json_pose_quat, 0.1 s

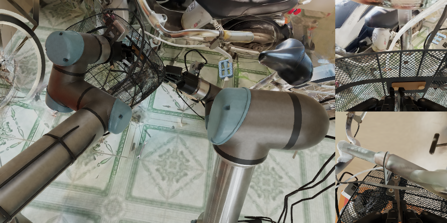R 574 -20 639, 19 86 47, 33 39 -86, 8. L 608 58 687, 59 -38 -72, -74 -60 -29, 10. Camera 57 -24 1304, 45 -4 -89, -6 -100 2
{"right": {"position": [0.574, -0.020, 0.639], "rotation": [0.834, -0.515, -0.004, -0.196], "gripper": 0.008}, "left": {"position": [0.608, 0.058, 0.687], "rotation": [0.028, 0.812, -0.445, 0.376], "gripper": 0.010}}

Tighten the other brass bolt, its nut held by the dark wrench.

{"right": {"gripper": 0.000}, "left": {"position": [0.607, 0.059, 0.688], "rotation": [-0.126, 0.737, -0.509, 0.426], "gripper": 0.000}}
